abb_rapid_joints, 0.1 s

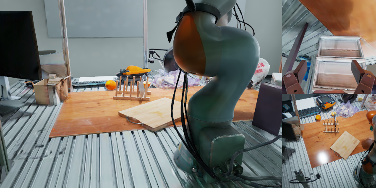R joints -15 27 -11 -106 -34 65 -58, 290 -346 146, -41 -44 -80, 79 -61 -7, 87. Camera -584 314 407, 94 -17 -29, -18 -98 0
MoveAbsJ [-15.1,26.9,-10.7,-105.7,-34.1,64.6,-58.0], vmax, fine, tool0;
g_MoveTo 86.9;

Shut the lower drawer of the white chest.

MoveAbsJ [-23.3,18.6,-9.2,-106.6,-25.8,67.1,-68.8], vmax, fine, tool0;
g_MoveTo 87.6;
